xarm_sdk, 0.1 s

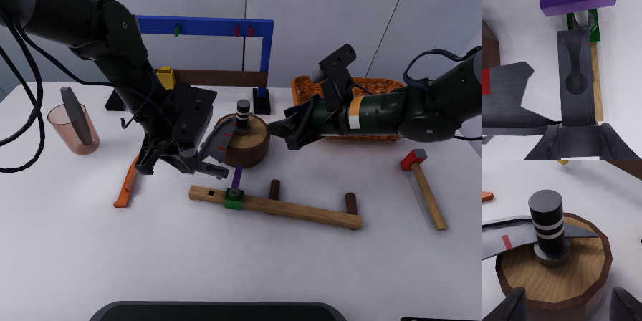R 358 -108 120, 52 66 -54, 78 -63 -3, 49. L 278 61 94, -6 -33 -94, -97 24 -2, 24. Camera -19 -18 439, 65 -3 -76, 0 -100 3
right.set_servo_cartesian([357.9, -108.4, 120.0, -176.7, -57.3, 48.2])
right.set_gripper_position(420)
left.set_servo_cartesian([277.6, 61.3, 93.5, -178.8, -19.9, -104.4])
left.set_gripper_position(202)

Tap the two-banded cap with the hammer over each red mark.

right.set_servo_cartesian([349.1, -143.0, 116.4, -176.0, -55.3, 42.0])
right.set_gripper_position(429)
left.set_servo_cartesian([277.5, 61.5, 93.7, -178.7, -19.9, -104.4])
left.set_gripper_position(0)
